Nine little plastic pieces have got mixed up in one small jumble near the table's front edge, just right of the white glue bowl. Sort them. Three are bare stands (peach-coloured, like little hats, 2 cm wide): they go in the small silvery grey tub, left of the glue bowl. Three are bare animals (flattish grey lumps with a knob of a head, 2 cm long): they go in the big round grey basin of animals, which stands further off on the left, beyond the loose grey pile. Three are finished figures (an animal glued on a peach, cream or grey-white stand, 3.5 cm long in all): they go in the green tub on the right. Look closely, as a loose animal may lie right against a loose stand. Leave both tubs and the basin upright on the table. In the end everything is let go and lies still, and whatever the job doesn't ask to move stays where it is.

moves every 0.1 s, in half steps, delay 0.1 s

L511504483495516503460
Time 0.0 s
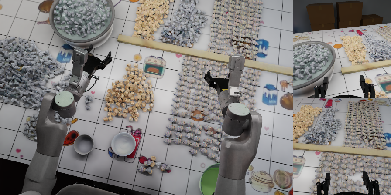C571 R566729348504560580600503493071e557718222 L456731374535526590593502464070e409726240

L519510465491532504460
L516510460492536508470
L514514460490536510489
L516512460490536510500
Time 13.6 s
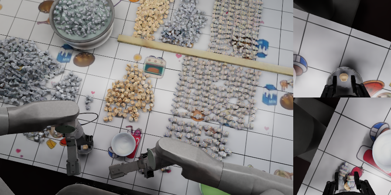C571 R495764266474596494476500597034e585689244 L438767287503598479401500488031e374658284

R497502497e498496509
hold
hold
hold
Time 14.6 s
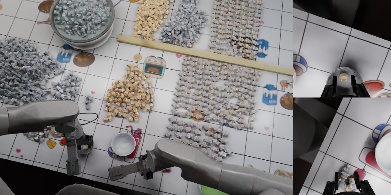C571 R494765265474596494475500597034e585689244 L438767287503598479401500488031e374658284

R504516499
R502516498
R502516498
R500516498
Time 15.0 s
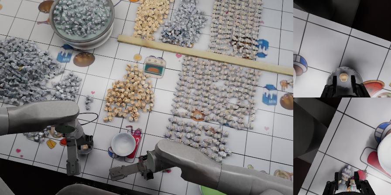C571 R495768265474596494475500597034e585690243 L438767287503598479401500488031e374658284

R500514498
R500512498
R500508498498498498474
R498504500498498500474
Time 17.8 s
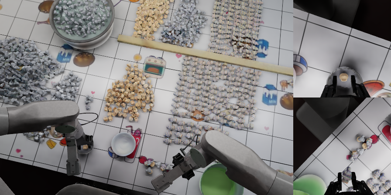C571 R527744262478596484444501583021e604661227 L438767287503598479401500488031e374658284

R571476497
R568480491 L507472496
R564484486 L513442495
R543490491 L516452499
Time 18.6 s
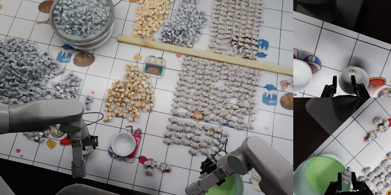C571 R552738257478596485443500582021e608652203 L448758284503598478401500489034e379655288

R565514471 L570500474498506500506
R563524470 L570500472498506500500e571500546
R541542473 L570500474500506500493e573498541
R521556475 L569500477500506500492
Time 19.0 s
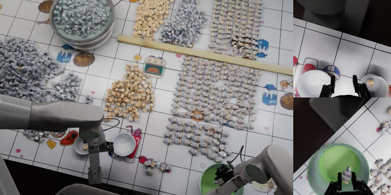C571 R562742252478597486443499582021e607651195 L460758279502597477400500491038e389657295

R499564478 L571500476498506498495
R490568482 L570502474
R484568483 L568502475498504500500
R484568483 L568504473498506500500e580504521
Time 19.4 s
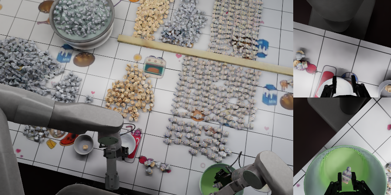C571 R563754250478597486444499583021e607652196 L474758275501597476400500494033e403658301

R486560485 L570506474e582502517
R488554484 L569508477500506500500
R492530490498498500520 L568512475
R496510493498498500520 L568516473498504498500
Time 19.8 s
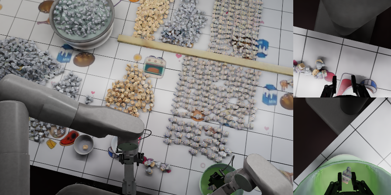C571 R560765248478597486444500583022e608654201 L487760270501597475400500496033e418661304

R507472503500500500515 L562520474
R514444507 L556524477
R513448513 L541518483e552508495
R514446515 L520508489e530496497
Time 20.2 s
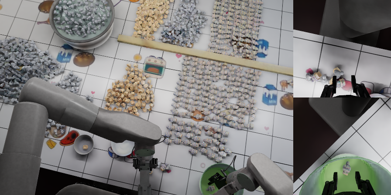C571 R561758248478596485444500583039e607653198 L500764265501596473400501498033e430665304

R513440512
R514442515
R511460512
R510466508
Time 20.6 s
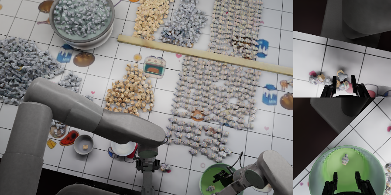C571 R563748249478596485444500583039e607651194 L500764265501597474400500498033e433665303

R508470507
R508472507
R505478505
R505482505
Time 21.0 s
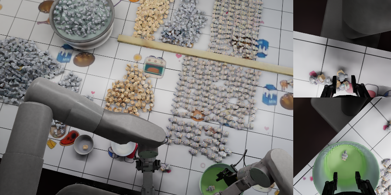C571 R565743250478596485444500583039e606650192 L500764265501597474400500498033e433665303

R505484505
R505484503
R505484503
R505486503
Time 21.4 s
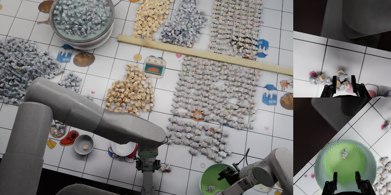C571 R565740251478596485444500583039e606650191 L500764265501597474400500498033e433665303

R503492503
R500496502
hold
hold
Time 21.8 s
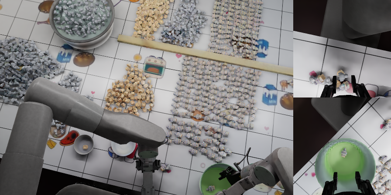C571 R566739251478596485444500583039e606650191 L500764265501597474400500498033e433665303

L500502500500492500500
L502504500500482500500
L499506496498478500500
L499506496498478500500
L499506496500488500500
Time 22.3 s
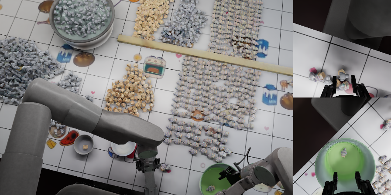C571 R566739251478596485444500583039e606650190 L501765265504597475401500483033e431666303

L499508494
L499510496
L499512496
L500510498
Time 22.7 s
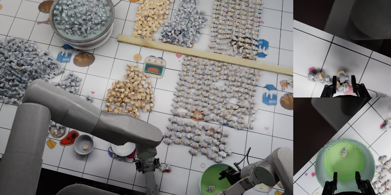C571 R566739251478596485444500583039e606650190 L501767265505597475402500482033e431667303

L499510496
L500506498498500500475
L499502496498500500475
L500500498500500500485
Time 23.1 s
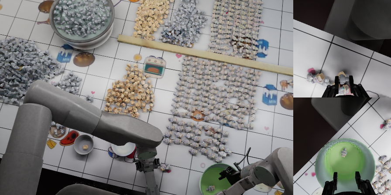C571 R566739251478596485444500583039e606650190 L501768265505597475402500482019e431668303

L499500496500500500489
L499500496498502500489
L499500496498502500489
hold
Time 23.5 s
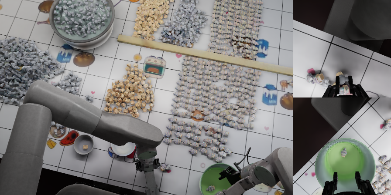C571 R566739251478596485444500583039e606650190 L501768265504597474402500482019e431668303

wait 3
L496472511
L490446521500498498490
L488436539499488496490
L483440545496478499490
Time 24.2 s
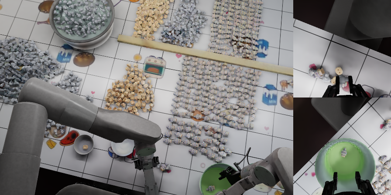C571 R566739251478596485444500583039e606650190 L499760268506596473402500479019e426664304

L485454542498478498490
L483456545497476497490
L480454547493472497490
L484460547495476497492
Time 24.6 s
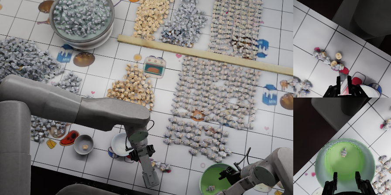C571 R566739251478596485444500583039e606650190 L495751276512595471408499462006e415660304

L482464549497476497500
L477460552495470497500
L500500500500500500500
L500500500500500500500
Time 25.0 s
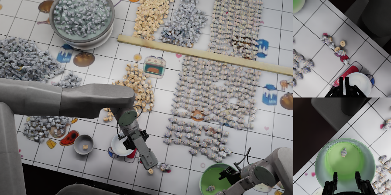C571 R566739251478596485444500583039e606650190 L493745283517594471413500450004e407657302

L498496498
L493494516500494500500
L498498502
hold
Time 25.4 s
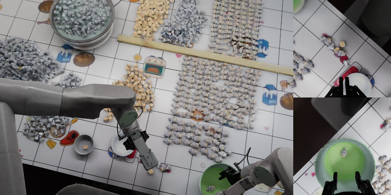C571 R566739251478596485444500583039e606650190 L493745283517594470413499450004e407658302

hold
L500510492502484502530
L500520482504468501530
L496530472502466502519
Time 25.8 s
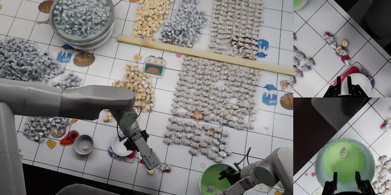C571 R566739251478596485444500583039e606650190 L493747283519594473418500442022e407659302

L496536474503466503500
L497538478503466503500
L497538478501466504500
L498536482501468504500
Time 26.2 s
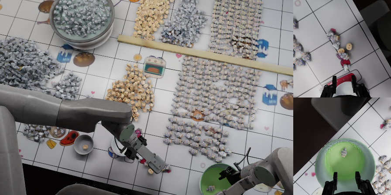C571 R566739251478596485444500583039e606650190 L493754279523596482436501423033e404666301

L499532484500474502500
L499526486500480502500
L497520488498484502500
L499516488498488500500
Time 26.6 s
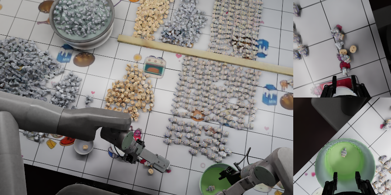C571 R566739251478596485444500583039e606650190 L493760277523596488452500412033e403676298

L500516492500490500500
L498516492500490502500e503510497
L500514492500490502500e504508499
L499514496500492502500
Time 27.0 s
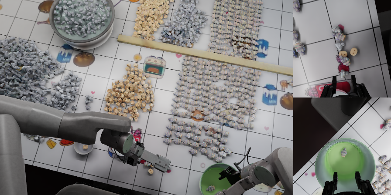C571 R566739251478596485444500583039e606650190 L493763276524597490459500409033e403679297

L501508494
L500504498
hold
hold
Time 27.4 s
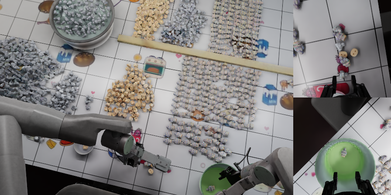C571 R566739251478596485444500583039e606650190 L493764276524597490461500408033e403681296

L500506500
L500512500
L498514500
L500514500
L500514500e508488508
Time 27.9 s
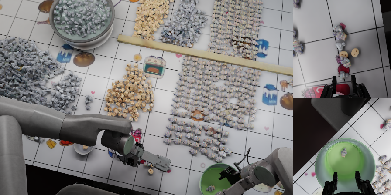C571 R566739251478596485444500583039e606650190 L493766276524597490461500408033e403681297

L500514498e510484508
L498514502
L500514502
L500514500
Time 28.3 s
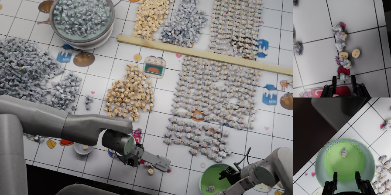C571 R566739251478596485444500583039e606650190 L493769276524597490461500408033e405679297

L500512498
L500510498e510488506
L500506498500500500474e508486508
L499502504502502500474
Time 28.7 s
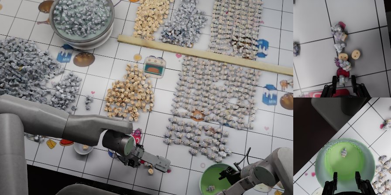C571 R566739251478596485444500583039e606650190 L493770276524597490461500408028e405679298

L500500502502500500484
hold
hold
hold
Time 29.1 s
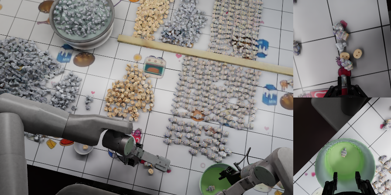C571 R566739251478596485444500583039e606650190 L493771277524597491462501408011e406678298

L499500496500502500504
hold
hold
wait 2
L500500500500500500524
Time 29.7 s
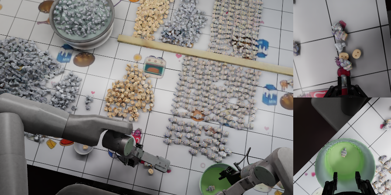C571 R566739251478596485444500583039e606650190 L493771276524597491461501408011e406678298

L500500500500500500524
L500500500500500500517
hold
L498504498
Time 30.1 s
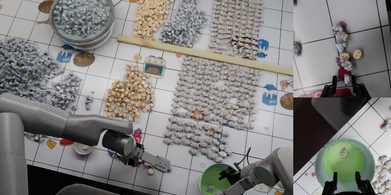C571 R566739251478596485444500583039e606650190 L493770276524597491461501408033e406678298

L498504498
L500500500
hold
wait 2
L498500502500500500474
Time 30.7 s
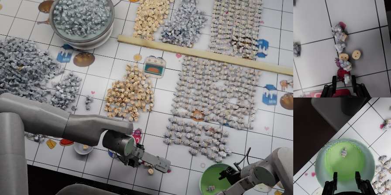C571 R566739251478596485444500583039e606650190 L493770276524597490461501408033e406678298

L498500502502500500474
L501500504502500500484
hold
hold
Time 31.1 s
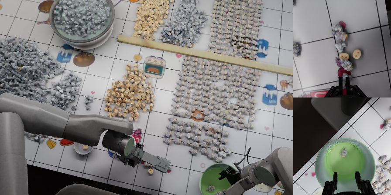C571 R566739251478596485444500583039e606650190 L493770276524597491460501408005e406678298

hold
hold
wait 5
L500498500500500500530
L500496500500500500530
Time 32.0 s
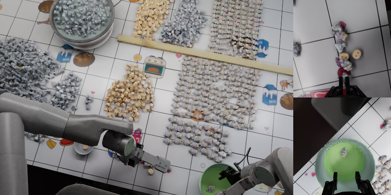C571 R566739251478596485444500583039e606650190 L493770276524597491460501408010e406678298

L501496496498498500520
L504498489
L504500483e511492506
L504500483e514486509
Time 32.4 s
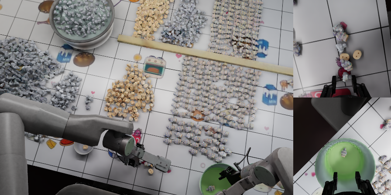C571 R566739251478596485444500583039e606650190 L493770275524597490462500407035e407678298

L503500493
hold
hold
hold
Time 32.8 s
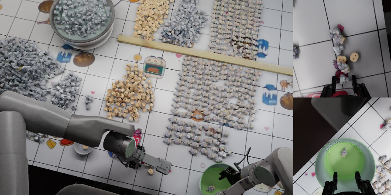C571 R566739251478596485444500583039e606650190 L494770274524597490461500408035e408677299

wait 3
L500504500
L500508500
L498508500
L498508498
L500508500e510486506
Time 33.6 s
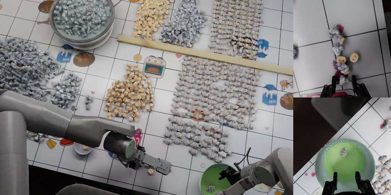C571 R566739251478596485444500583039e606650190 L494771274524597490461500408035e408677299

L500508500e512482508
L498508502
L500500500
hold
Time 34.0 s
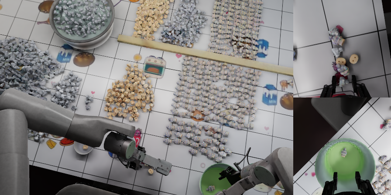C571 R566739251478596485444500583039e606650190 L494771274524596490461500408035e410675300

hold
hold
L500500500500500500472
L500500500500500500472
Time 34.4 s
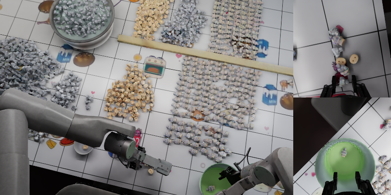C571 R566739251478596485444500583039e606650190 L494771274524597490461500408024e410675300

L500500500500500500483
L500500500500500500487
L500500500500500498487
L500500500500500498487
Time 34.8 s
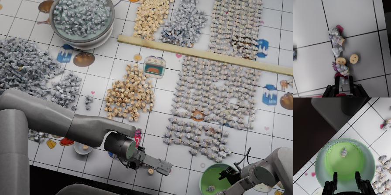C571 R566739251478596485444500583039e606650190 L494771274524597490461500408021e410675300

hold
hold
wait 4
L497472507
L495446513
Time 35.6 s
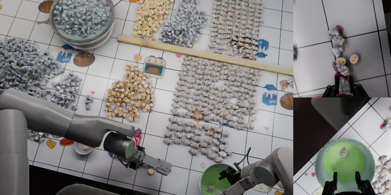C571 R566739251478596485444500583039e606650190 L494771273524596490461500408021e409674300

L491420541501488496490
L482410559498478492490
L477416575499474488490e425440484
L474424579499474488490e427442477
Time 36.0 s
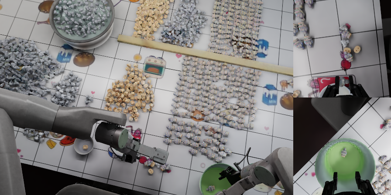C571 R566739251478596485444500583039e606650190 L491756280529595490470499405021e400667299

L472440576502476489490
L477448571502478489490
L475460565500480492490
L475466571500480492490
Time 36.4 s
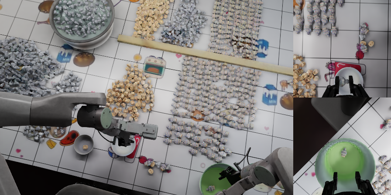C571 R566739251478596485444500583039e606650190 L485744295537593495487500401021e386659293

L476472569500480492490
L475480571502480491490
L473486572502480491490
L471490572501480494490
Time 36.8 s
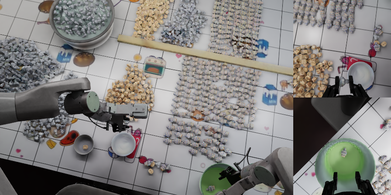C571 R566739251478596485444500583039e606650190 L481740306543590499498500400021e380657289

L471492572501480494490
L471494574502478491490
L470496570502480491490
L468498568503480493490
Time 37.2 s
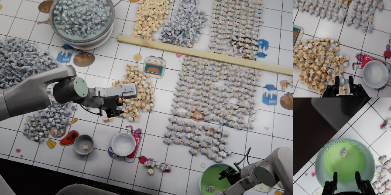C571 R566739251478596485444500583039e606650190 L474739321548588506514500401021e376657285

L468496570503480493490
L470496568503480493490
L470498568502480491490
L469498572502480491490
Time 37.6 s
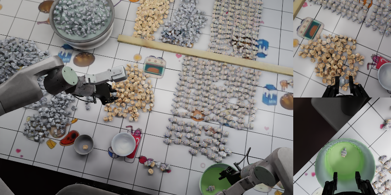C571 R566739251478596485444500583039e606650190 L469738334551585514526500404021e373658283

L466498569503480493490
L468498568503480493490
L468498570503480493490
L468498570505482493490
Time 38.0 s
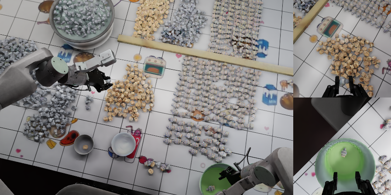C571 R566739251478596485444500583039e606650190 L462738348553582522539500408021e373659283

L470498568505482493490
L470500568503480493490
L472498568505482495490e505520503
L472498568505482495490e507522505
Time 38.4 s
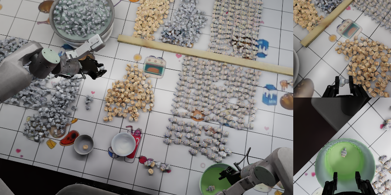C571 R566739251478596485444500583039e606650190 L457738360554579531549500413021e373660283

L472500568505480493490
L471500566505480493490
L471498566505482493490
L470498570505482495490
